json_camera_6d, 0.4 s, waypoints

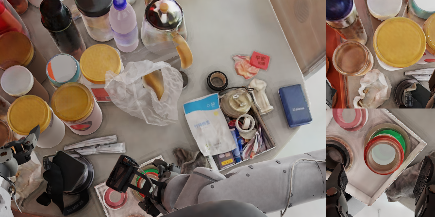R -25 172 897, -37 7 92, 45 -86 25, 88. L -321 48 829, -13 -61 78, 99 -15 4, 121. Camera 1019, 0 -27 -96
{"right": {"position": [-0.025, 0.172, 0.897], "rotation": [-0.809, -0.510, -0.291, 0.453, -0.857, 0.245], "gripper": 0.088}, "left": {"position": [-0.321, 0.048, 0.829], "rotation": [-0.097, -0.780, -0.619, 0.987, -0.154, 0.040], "gripper": 0.121}}

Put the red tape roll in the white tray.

{"right": {"position": [0.042, 0.126, 0.852], "rotation": [-0.807, -0.509, -0.299, 0.456, -0.859, 0.232], "gripper": 0.090}, "left": {"position": [-0.321, 0.048, 0.829], "rotation": [-0.097, -0.780, -0.619, 0.987, -0.154, 0.040], "gripper": 0.121}}
